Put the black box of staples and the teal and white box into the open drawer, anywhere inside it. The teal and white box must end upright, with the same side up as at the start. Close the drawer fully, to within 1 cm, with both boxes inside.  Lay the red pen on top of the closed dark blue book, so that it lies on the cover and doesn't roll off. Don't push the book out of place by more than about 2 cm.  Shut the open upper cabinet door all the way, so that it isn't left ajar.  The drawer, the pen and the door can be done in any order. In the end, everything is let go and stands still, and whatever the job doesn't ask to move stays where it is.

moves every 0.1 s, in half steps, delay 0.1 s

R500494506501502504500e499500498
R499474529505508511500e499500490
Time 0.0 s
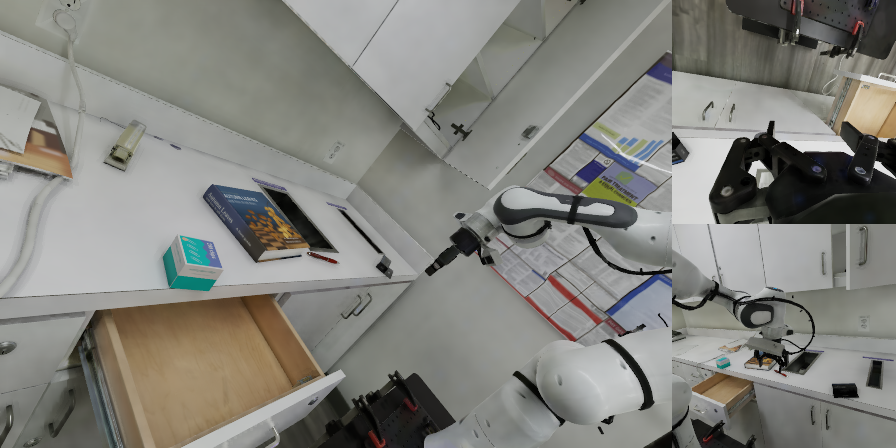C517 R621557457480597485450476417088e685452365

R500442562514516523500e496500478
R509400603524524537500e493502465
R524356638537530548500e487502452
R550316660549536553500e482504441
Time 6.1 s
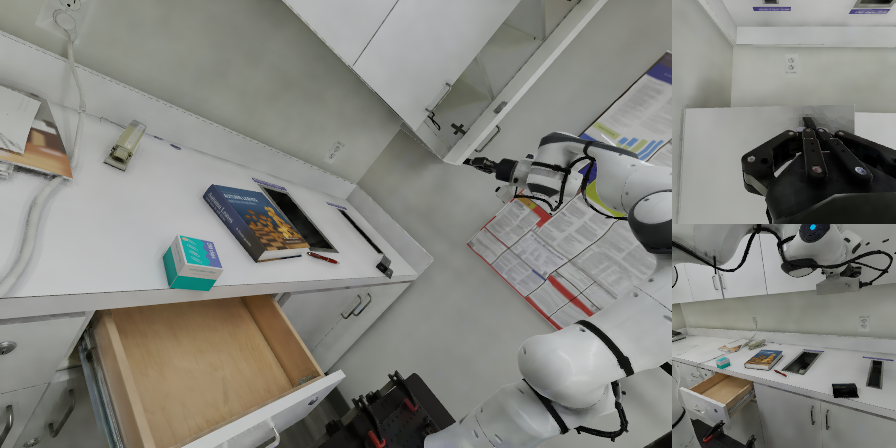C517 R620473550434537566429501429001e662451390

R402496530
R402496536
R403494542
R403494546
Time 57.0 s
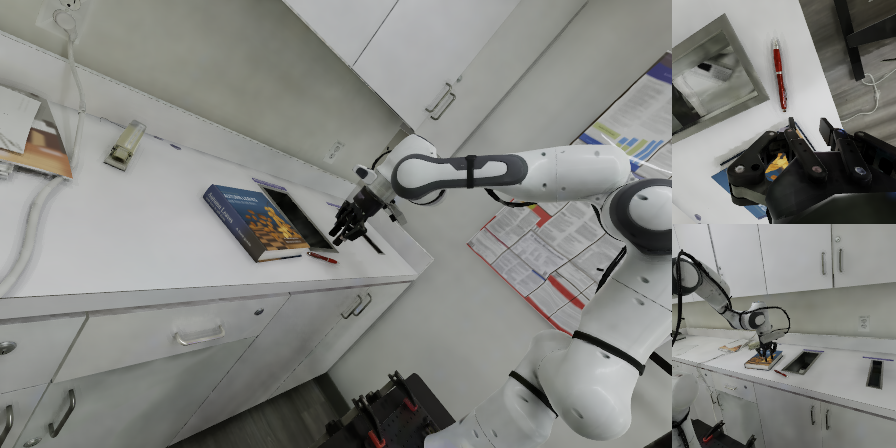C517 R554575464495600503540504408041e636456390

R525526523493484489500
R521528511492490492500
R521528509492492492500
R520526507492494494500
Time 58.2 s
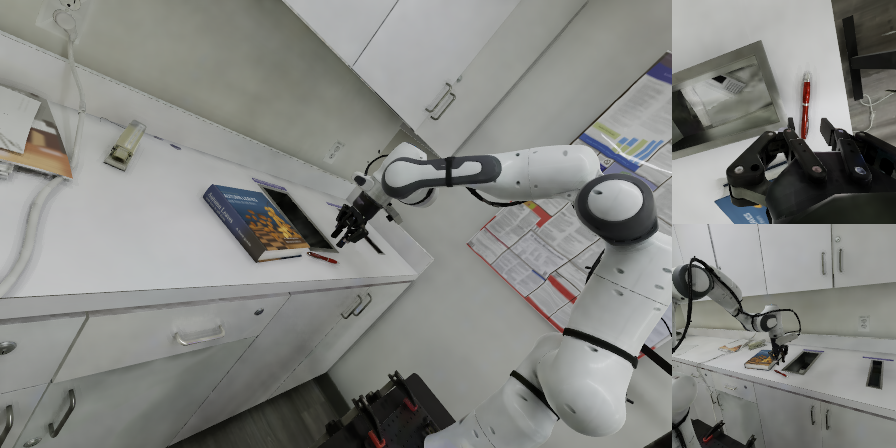C517 R560581478499600502548503412041e631460397

R507514480493500498500
R506510476493500498500
R505508472493500498500
R505506472493500498500
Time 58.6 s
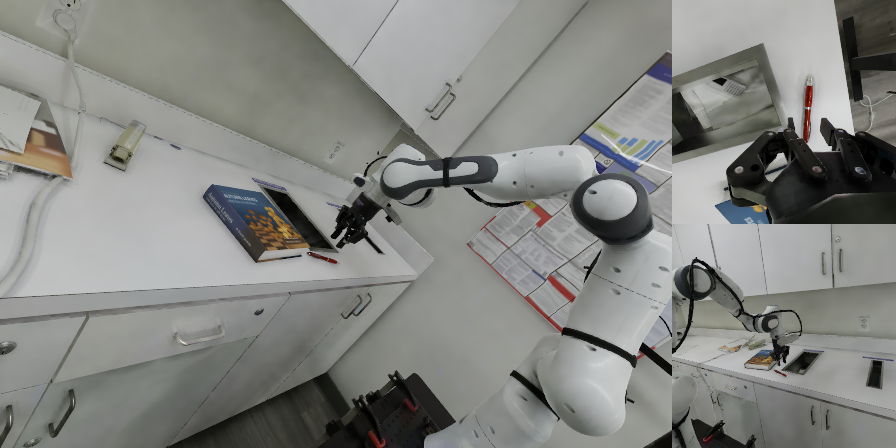C517 R560581479499600502548502412041e630461398

R505506472493500498500
R505506472495500497500
R504506476
R504504482
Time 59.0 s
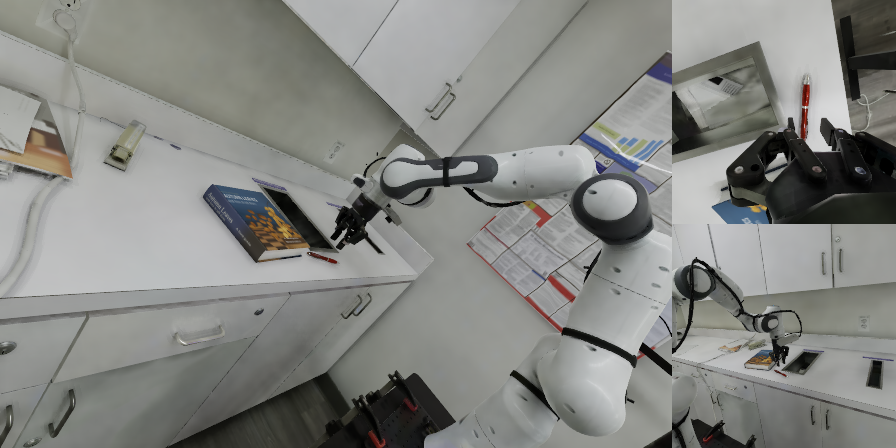C517 R560582477500600500548500413041e630461397

R505502488
R507500494
R506498498
R504496499
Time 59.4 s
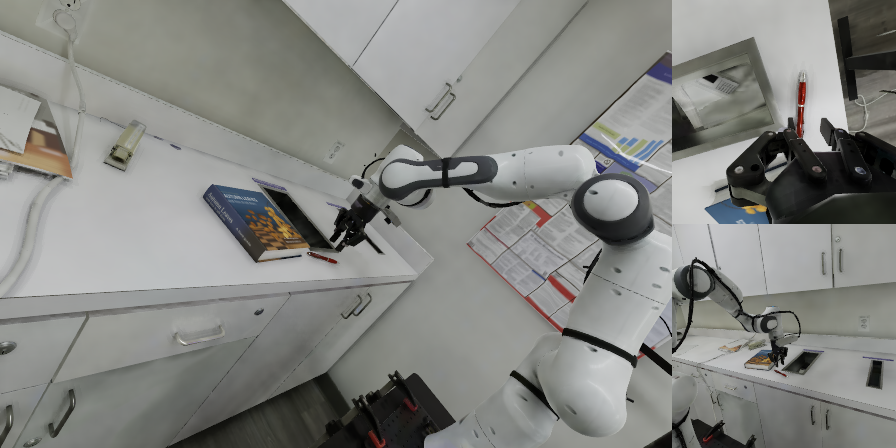C517 R560583476500600500549499413041e630461397

R501494498
R499494498
R499494498
R499496498
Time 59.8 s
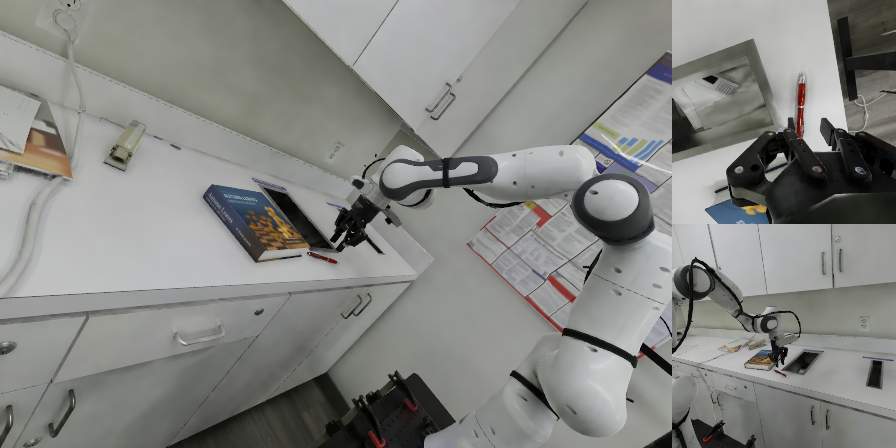C517 R560583476500600500549500413041e630461397

hold
hold
hold
hold
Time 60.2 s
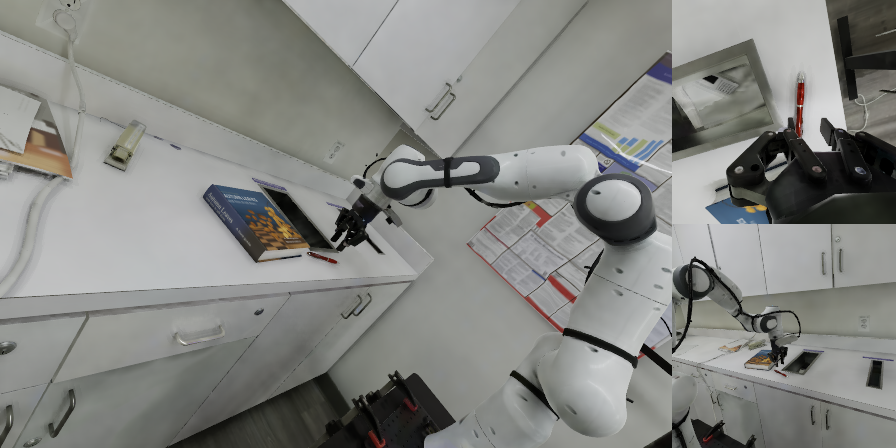C517 R561582475500600500548500412041e630461397

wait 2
R498520501
R498538501
R496552501
R493560504
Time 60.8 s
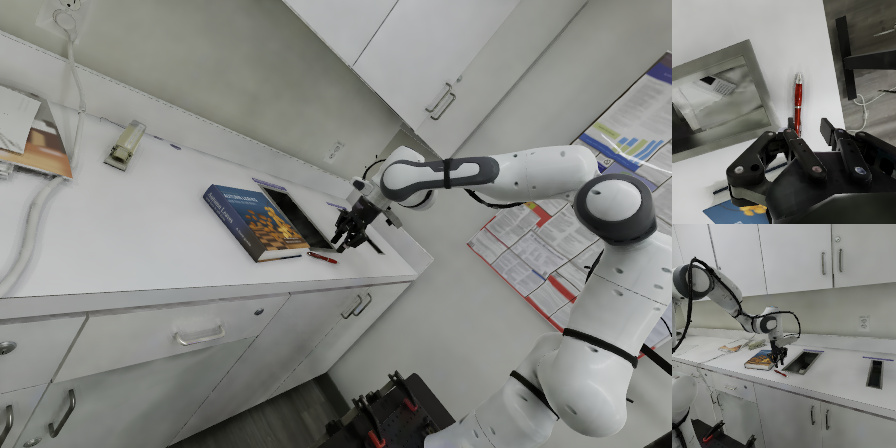C517 R562584475501600499548499412041e630461397

R487562507
R486556510
R486542510
R487536512
